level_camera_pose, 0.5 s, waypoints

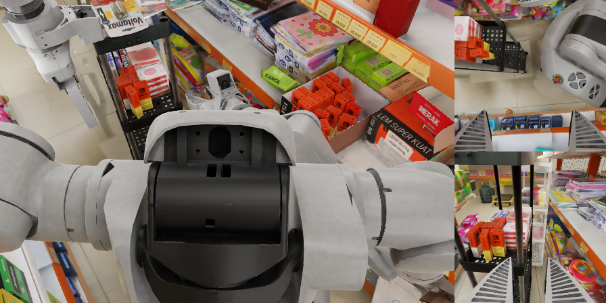R -87 662 728, -45 42 79, 87 -1 50, 50. L -317 533 569, 0 99 16, 47 14 -87, 119. Camera 840, -1 78 63, 100 2 0
R478666432455542579587499550050 L421633392500599516547514413119

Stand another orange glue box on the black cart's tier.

R527671431463542583591500540051 L421633392499599516547514413119
